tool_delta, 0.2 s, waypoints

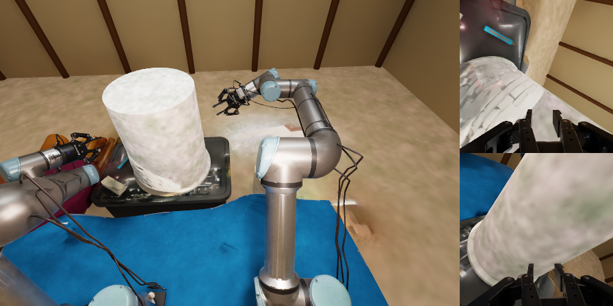R -73 631 876, -86 51 -8, -43 -64 63, 36. L -581 654 680, 44 38 82, -28 -80 52, 36. Camera 945, -1 73 68, 100 2 0

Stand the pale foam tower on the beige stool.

R486523536494506509501 L472498501499492510501
